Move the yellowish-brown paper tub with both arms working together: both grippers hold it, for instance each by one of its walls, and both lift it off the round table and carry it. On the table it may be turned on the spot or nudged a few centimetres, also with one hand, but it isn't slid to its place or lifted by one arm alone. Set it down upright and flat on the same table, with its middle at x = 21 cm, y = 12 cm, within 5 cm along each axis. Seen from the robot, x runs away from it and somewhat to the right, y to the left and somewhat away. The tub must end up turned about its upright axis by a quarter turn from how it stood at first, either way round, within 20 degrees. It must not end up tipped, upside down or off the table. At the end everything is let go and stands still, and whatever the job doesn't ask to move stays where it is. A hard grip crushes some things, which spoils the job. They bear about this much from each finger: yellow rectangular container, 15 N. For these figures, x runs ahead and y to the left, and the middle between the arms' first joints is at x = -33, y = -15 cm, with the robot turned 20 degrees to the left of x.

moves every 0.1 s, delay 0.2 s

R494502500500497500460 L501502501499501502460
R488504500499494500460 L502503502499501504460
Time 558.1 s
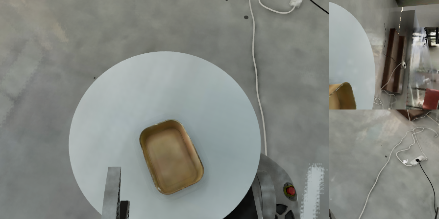C570 R614621260502565576589464529119e668582146 L479627261498538593500407538119e496588097

R490504500499496500460e503491499 L502502502499501503460e476500498
R491504501499496500466e504488498 L502501502499502503466e468499497
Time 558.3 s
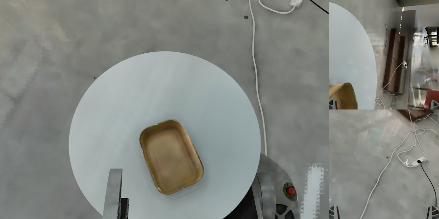C570 R611622260499565576588464532075e668582146 L479628261498539592503408539075e494589097

R487507500499494501474 L503503501499502505474
R491504500499496500494 L502502501499502503494
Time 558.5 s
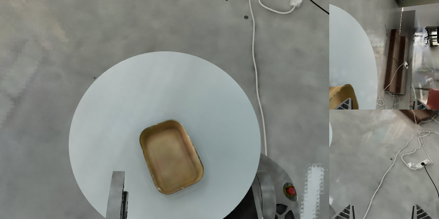C570 R610622261497565576587464534056e669581146 L479628261498539592504408539057e492589097

R491504499499496500500e502494500 L501503501499501503500e477500501
R487505500499494500500e502494500 L502503502499502504500e474501502
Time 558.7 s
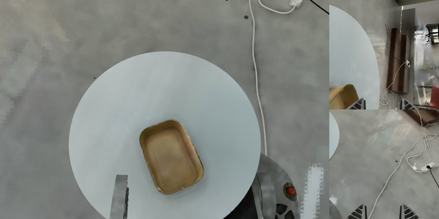C570 R608623261494566575586465537038e669580146 L479628262498540592508409540038e487589097

R486506499498493501500 L503504502498502505500
R486506500499493501500 L501505501498502505500
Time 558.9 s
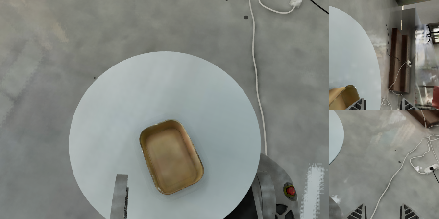C570 R605624261491566575584465541039e669579146 L480628262498540592511409540039e483590097

R487506501499494500500 L502502503499502505500e489504504
R486506500499494500500e503492504 L502503503499502505500e488504504
